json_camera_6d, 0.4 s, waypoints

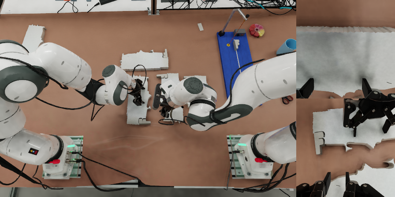R 76 54 969, -27 29 92, 16 -93 33, 32. L -27 -15 1082, 41 31 86, 3 -95 32, 88. Camera 1047, -2 -33 -94
{"right": {"position": [0.076, 0.054, 0.969], "rotation": [-0.951, -0.235, -0.201, 0.159, -0.929, 0.334], "gripper": 0.032}, "left": {"position": [-0.027, -0.015, 1.082], "rotation": [-0.912, 0.103, 0.396, 0.034, -0.946, 0.323], "gripper": 0.088}}

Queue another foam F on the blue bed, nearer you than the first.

{"right": {"position": [0.007, 0.126, 0.993], "rotation": [-0.911, -0.114, -0.395, -0.026, -0.942, 0.334], "gripper": 0.031}, "left": {"position": [-0.014, -0.020, 1.092], "rotation": [-0.906, 0.119, 0.407, 0.023, -0.945, 0.327], "gripper": 0.088}}
